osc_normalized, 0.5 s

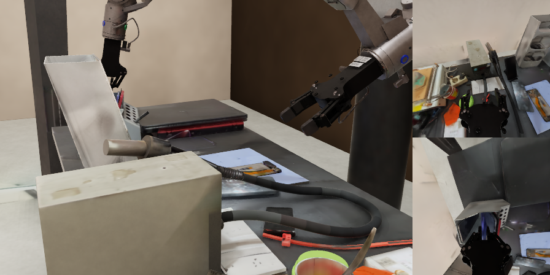R 572 -367 159, 18 -4 -98, -97 18 -19, 13. L 365 236 213, 81 -10 -57, -14 -99 -2, 70. Camera 709 778 384, -33 -90 -30, -94 34 0

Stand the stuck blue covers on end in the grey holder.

[-0.001, -0.001, -0.002, 0.000, 0.000, 0.000, 0.21, 0.000, 0.000, 0.000, 0.000, 0.000, 0.000, -1.00]
